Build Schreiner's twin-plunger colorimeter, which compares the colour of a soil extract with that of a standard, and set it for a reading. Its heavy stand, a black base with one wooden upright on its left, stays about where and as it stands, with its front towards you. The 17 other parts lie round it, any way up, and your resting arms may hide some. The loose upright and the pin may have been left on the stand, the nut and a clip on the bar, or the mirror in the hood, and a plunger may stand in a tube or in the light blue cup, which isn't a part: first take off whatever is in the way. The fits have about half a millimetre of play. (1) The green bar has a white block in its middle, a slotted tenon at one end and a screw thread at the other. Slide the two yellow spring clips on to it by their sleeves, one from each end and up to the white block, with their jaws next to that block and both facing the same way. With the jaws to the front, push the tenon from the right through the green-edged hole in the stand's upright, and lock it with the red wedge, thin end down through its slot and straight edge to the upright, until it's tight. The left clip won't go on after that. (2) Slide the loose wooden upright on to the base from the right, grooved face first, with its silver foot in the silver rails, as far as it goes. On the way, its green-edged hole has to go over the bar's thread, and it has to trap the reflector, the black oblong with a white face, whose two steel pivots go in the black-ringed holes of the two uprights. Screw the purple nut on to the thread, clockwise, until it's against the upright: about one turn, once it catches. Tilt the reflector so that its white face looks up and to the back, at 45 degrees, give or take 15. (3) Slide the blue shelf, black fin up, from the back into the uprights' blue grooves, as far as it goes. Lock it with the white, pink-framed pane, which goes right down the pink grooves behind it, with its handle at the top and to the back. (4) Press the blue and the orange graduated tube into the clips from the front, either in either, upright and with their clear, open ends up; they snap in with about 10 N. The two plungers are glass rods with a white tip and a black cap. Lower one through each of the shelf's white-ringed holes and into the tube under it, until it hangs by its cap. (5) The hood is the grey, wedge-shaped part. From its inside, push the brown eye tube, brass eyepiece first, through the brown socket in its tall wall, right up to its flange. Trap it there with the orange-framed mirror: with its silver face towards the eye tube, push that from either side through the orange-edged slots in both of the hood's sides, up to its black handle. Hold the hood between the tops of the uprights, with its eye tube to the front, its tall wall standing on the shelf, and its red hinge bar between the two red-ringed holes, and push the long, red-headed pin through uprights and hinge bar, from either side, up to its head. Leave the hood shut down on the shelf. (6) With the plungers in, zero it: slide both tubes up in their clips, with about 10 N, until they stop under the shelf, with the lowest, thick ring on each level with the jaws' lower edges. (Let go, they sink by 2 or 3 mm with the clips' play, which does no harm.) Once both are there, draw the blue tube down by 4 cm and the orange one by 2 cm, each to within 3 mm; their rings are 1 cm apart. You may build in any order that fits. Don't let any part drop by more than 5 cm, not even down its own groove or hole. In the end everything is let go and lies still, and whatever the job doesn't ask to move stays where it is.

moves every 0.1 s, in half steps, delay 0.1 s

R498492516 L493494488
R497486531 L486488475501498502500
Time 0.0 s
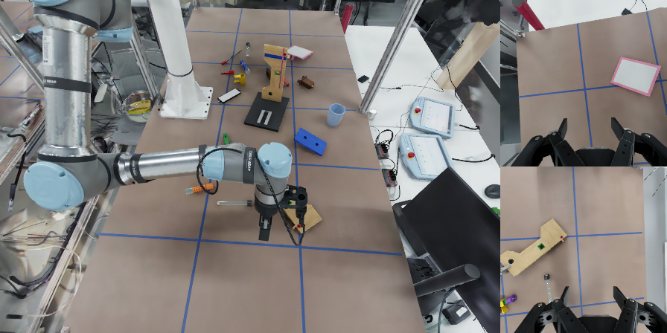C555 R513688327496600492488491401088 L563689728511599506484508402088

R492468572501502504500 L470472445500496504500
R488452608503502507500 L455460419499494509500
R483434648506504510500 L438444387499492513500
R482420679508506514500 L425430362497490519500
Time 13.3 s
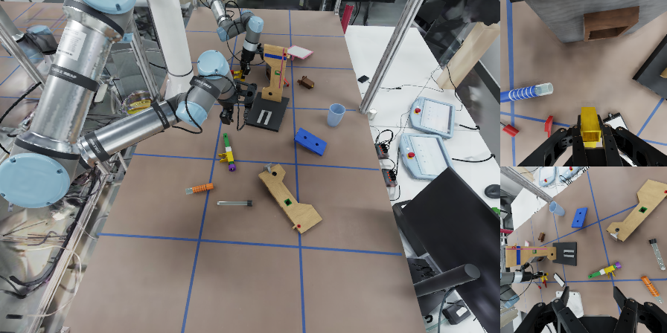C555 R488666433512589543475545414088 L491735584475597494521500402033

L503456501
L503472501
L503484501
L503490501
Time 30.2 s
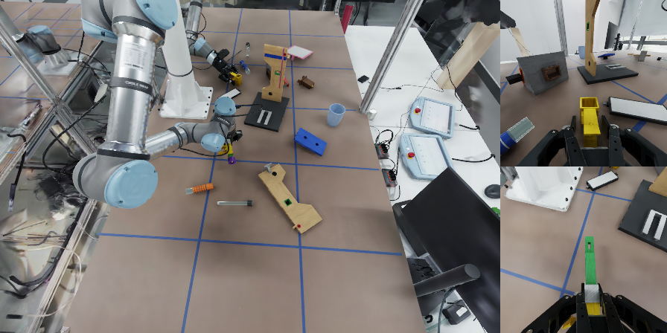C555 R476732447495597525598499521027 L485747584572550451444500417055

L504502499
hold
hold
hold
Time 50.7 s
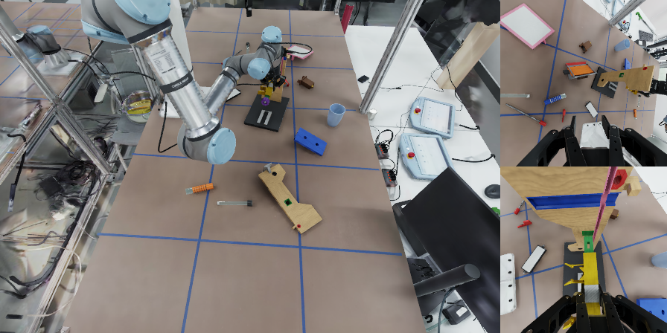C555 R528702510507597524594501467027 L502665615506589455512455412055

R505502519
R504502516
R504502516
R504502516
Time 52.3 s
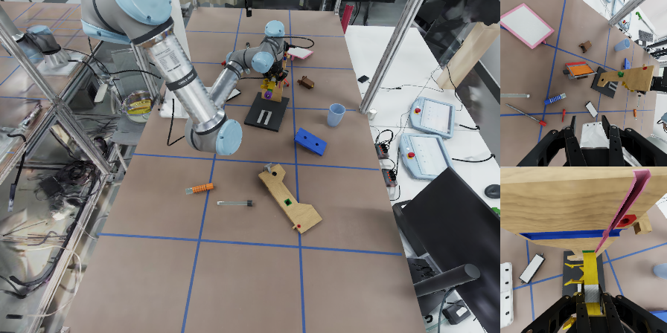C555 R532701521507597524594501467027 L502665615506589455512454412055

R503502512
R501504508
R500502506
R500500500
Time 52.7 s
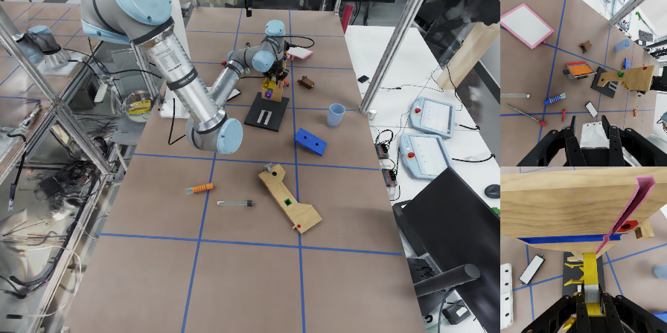C555 R532702522507597524594501467027 L502665615506589455512454412055

hold
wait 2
R500500500500500500522
R500500500500500500522
R500500500500500500522
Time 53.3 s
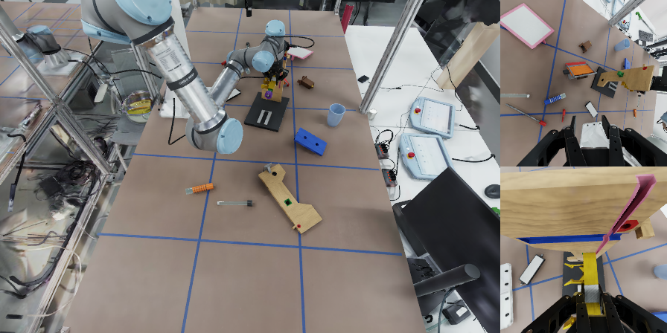C555 R532702522507597524594501467027 L502665615506589455512454412055

R500500500500500500522
R500500500500500500516
hold
hold
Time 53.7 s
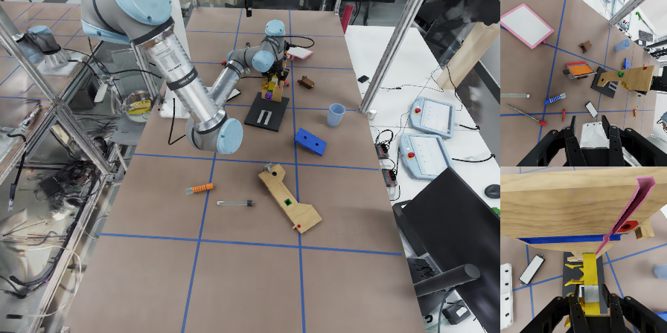C555 R532702522507597524594501467049 L502665615506589455512454412055

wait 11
R499486496 L497516499501500502481
R499470492 L492532497502502506481
R497444486 L484568491509506512481
R495424481 L476600488514508518490
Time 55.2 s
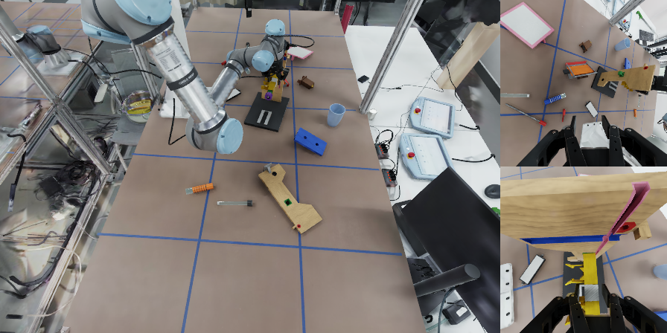C555 R532700521507597524594501467049 L501667615505589455512455412048

R486410465501510504500 L467632483525514531495
R478400450505520507500 L462656480533520541500
R462406420509536512500 L459668477539524549500
R450418393511550517500 L459674477543526556500
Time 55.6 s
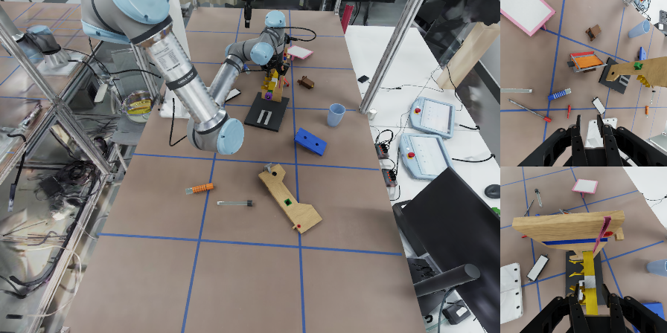C555 R531690518507597524593503464049 L498681613493593463512464407036

R436434370514560520500 L458676476544528558500
R429446356515568522500 L458678476545528560500
R423458348516572524500 L452674476541526555500
R420466345516574524500 L446672478536522548500
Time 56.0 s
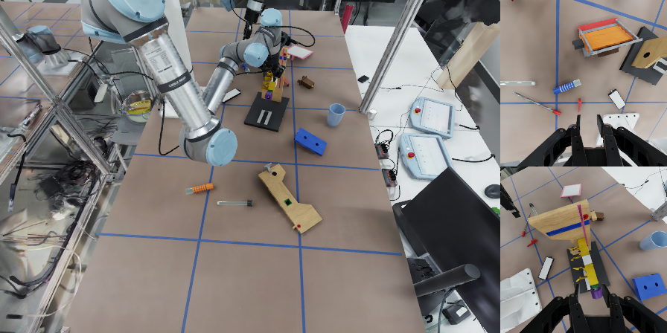C555 R524682503505596528582512444049 L494703611468593483507484401036

R418470345517576526500 L442654484527516537500
R418472345517578526500 L440640489518512525500
R419472347517578526500 L446610493512506515500
R419470347518580525500 L454586497507504508500
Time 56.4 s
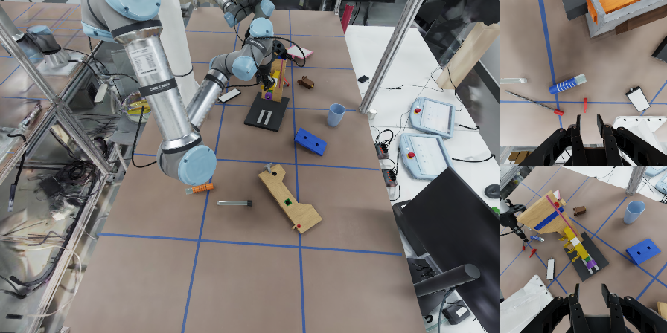C555 R515679485505594533558524422049 L487722609452588497501498400036

R421468348519580527500 L468558500
R421466348519580527500 L480536499
R421462346519578527500 L488520503
R419460347518578525500 L494510502
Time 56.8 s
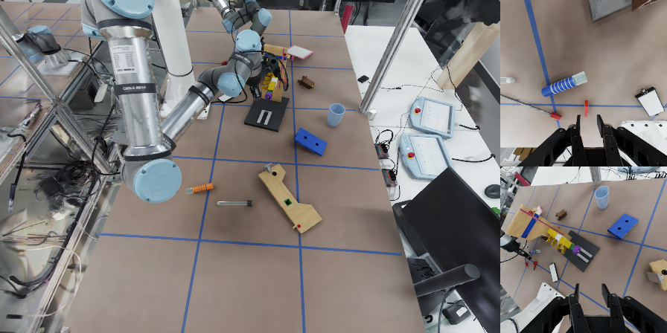C555 R505675466507592538527535410049 L483730608450587500500500400036

R422458350516572524500 L496506501
R423458354515566522500 L498504501
R431460368512556519500
R437464383510546515500
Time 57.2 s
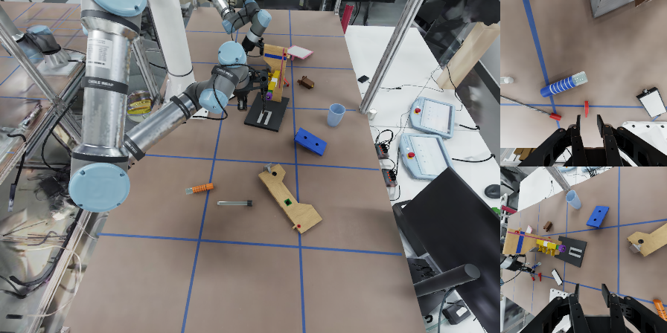C555 R496670448510590542495542410049 L482730608450587500500500400036

R448470406509534512500
R461476427506524509500
R473484453504516505500
R485490472501508504500
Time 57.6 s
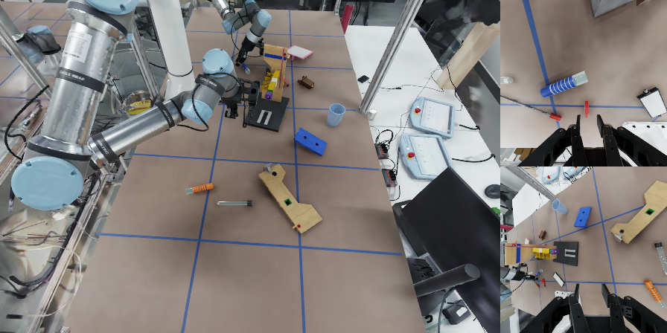C555 R490667435512589543478545413049 L482731608450587500500500400036

R490494487
R495496493
R497498497
hold
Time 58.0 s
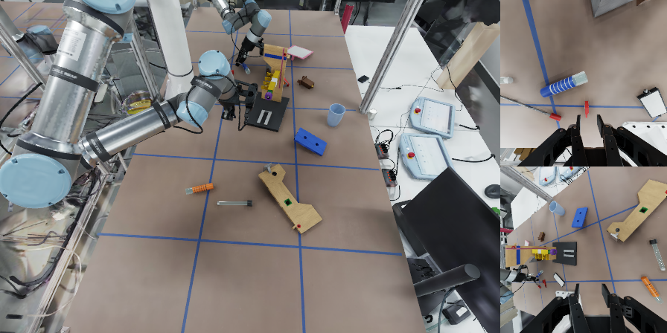C555 R488666433512589543475545414049 L482731608450587500500500400036

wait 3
L496508500
L490516502
L479536502
L468554502
L462564502
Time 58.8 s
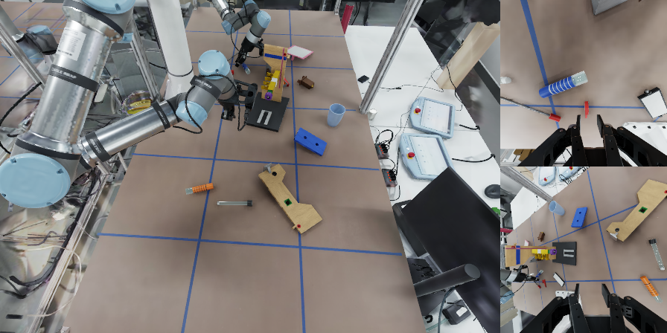C555 R488666433512589543475545414049 L481732608450587500500500400036

L460570503
L462564502
L467558502
L473548502
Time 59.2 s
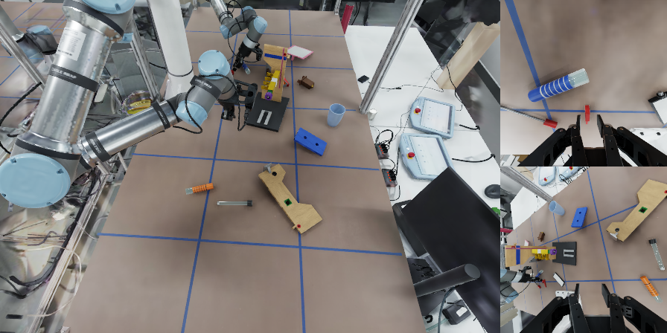C555 R488666433512589543475545414049 L477740608450587500500500400036

L477540502
L484528502
L488520503
L492512501
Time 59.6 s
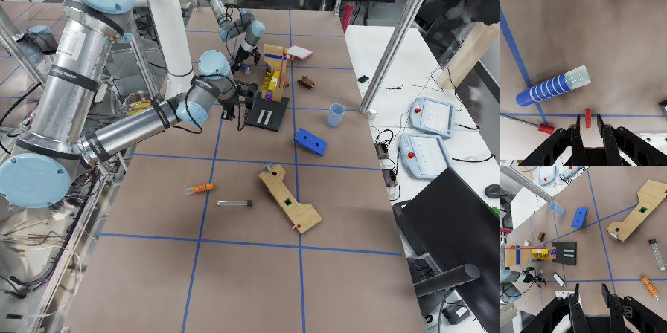C555 R488666433512589543475545414049 L474745608450587500500500400036

L496508501
L498504501
hold
hold
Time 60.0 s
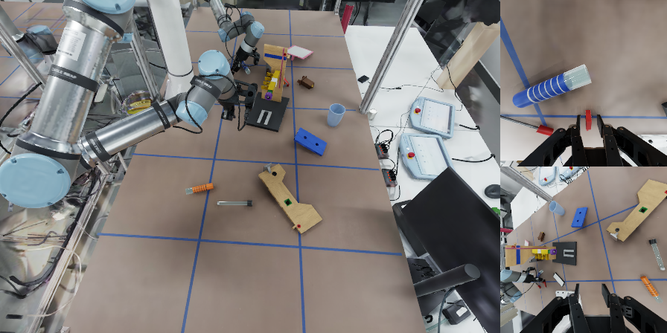C555 R488666433512589543475545414049 L474746608450587500500500400036

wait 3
L500500500498500501464
L500500500498500501464
L500500500498500501464
hold
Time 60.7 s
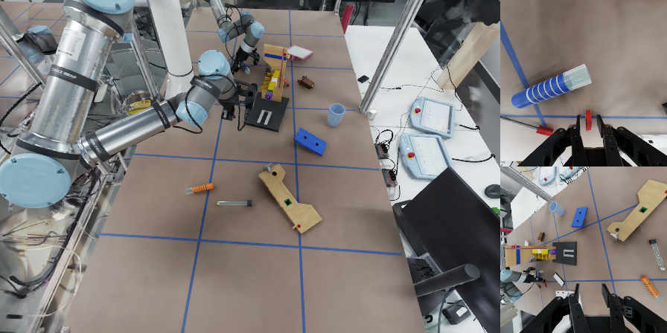C555 R488666433512589543475545414049 L474746608450587500500500400029

L501500502500500500478
L501498502500500500489
L503498501500500500489
L503498501500500500489
L502500499
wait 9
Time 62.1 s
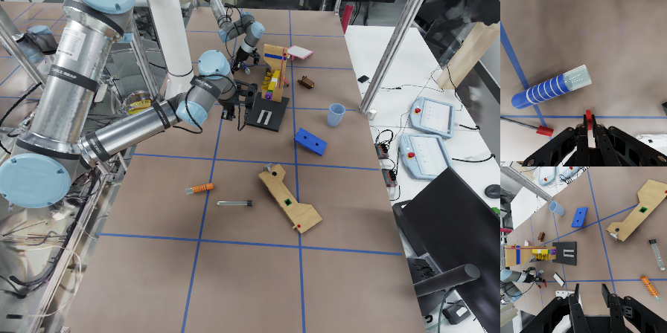C555 R488666433512589543475545414049 L474746608450586500500499400011

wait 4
L498490501
L498480501
L498460501
L498442501
L501428502
L503420501
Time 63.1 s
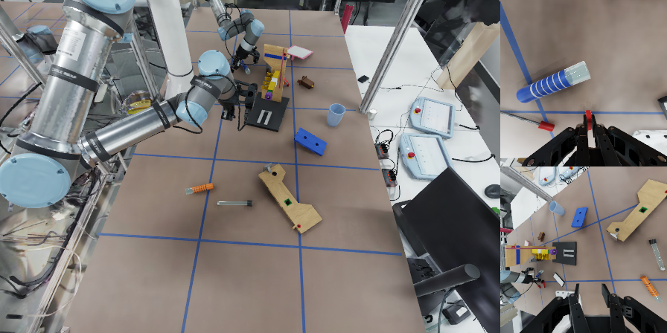C555 R488666433512589543475545414049 L473742608450586500500499400011

L503428501
L503436501
L503456501
L503472501
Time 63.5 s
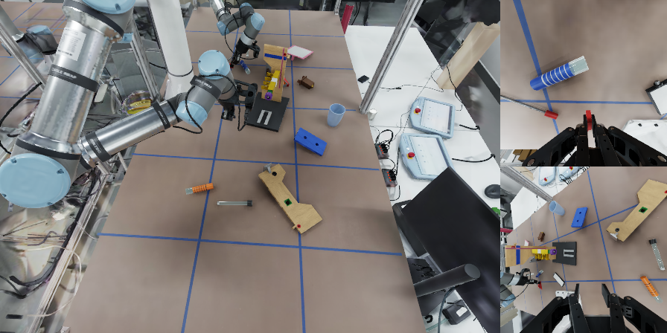C555 R488666433512589543475545414049 L473734608450586500500499400011

L503484501
L503490501
L501494502
L501496502
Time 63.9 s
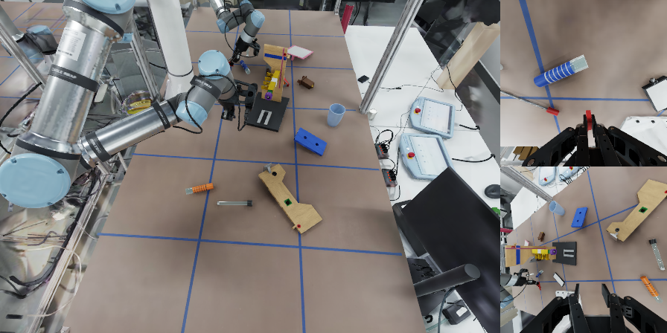C555 R488666433512589543475545414049 L474731608450586500500499400011

hold
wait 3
L510494492497502497490
L519486482493506494490
L540468465484516487490
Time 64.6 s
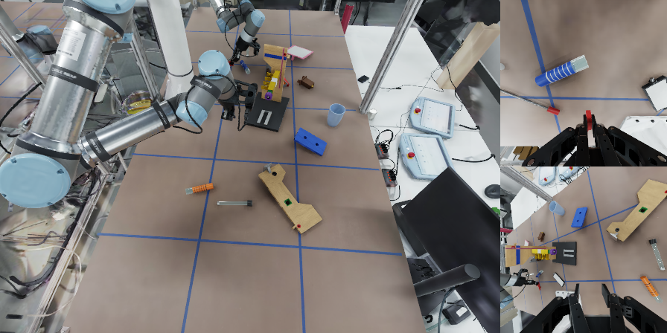C555 R488666433512589543475545414049 L474730609450587499500499400011

L559452449477526479490
L579436433464540469490
L594424422457550461490
L603418417448560454490
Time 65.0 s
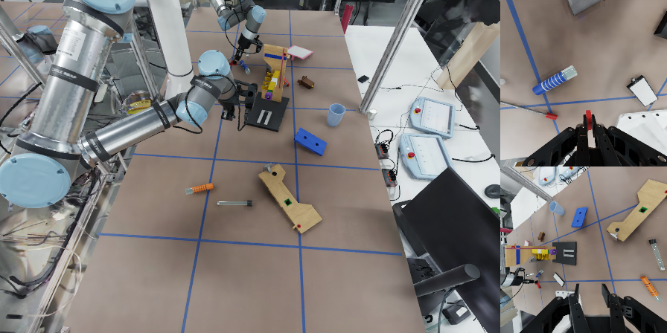C555 R488666433512589543475545414049 L480726603456590496490491401011

L606414414444566449490
L606412415440568446490
L605410416438570445490
L604408421438570445490
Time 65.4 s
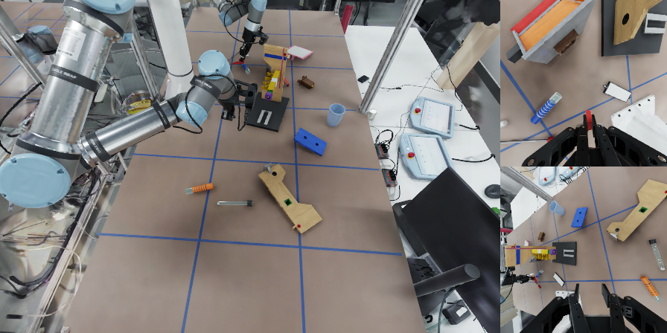C555 R488666433512589543475545414049 L493716594472595484461474412011

L603408423438572445490
L602406426438572445490
L603408428438570445490
L602406430438570445490
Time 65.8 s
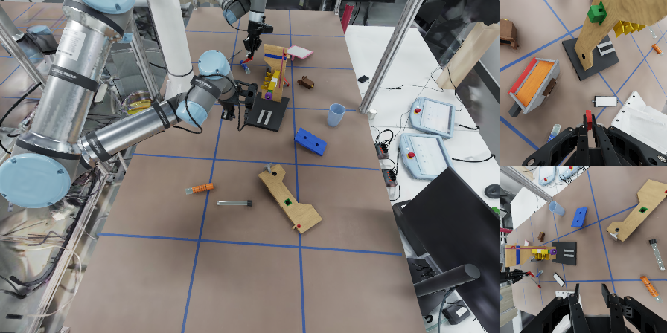C555 R488666433512589543475545414049 L505705584486593465431466436011

L602404432438570445490
L602402432438570447490
L602402432438568447490
L602402432440568446490
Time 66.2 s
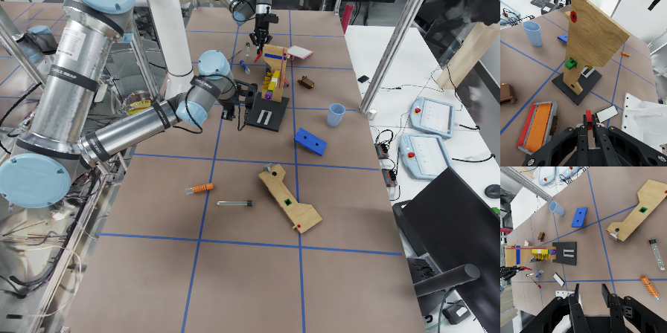C555 R488666433512589543475545414049 L517694576493583444410471468011

L602402430440568446490
L598408427441566448490
L594412422444564449490
L581430417448560454490
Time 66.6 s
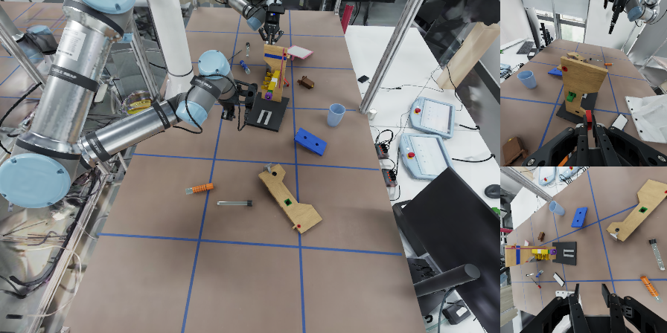C555 R488666433512589543475545414049 L530682567491568427401488501011

L567446414454554458490
L544474414463544465490
L526496417470534473490
L510510427480522482490
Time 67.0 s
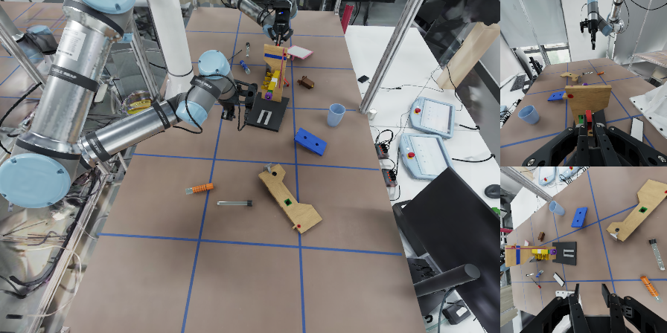C555 R488666433512589543475545414049 L538676557484554418403508524011

L498520434487514490490
L494518451494506496490
L494514468
L495508481
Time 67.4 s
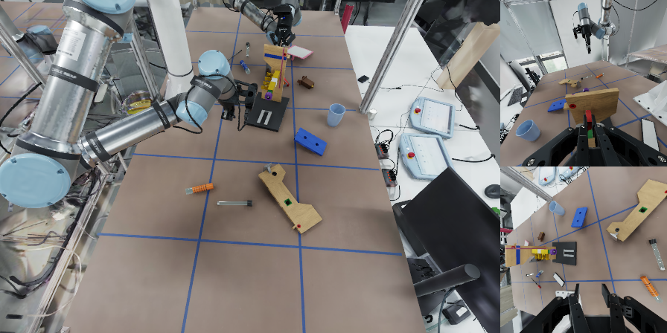C555 R488666433512589543475545414049 L539677549481550415406516530011

L496506489
L497504493
L498502494
L498502494
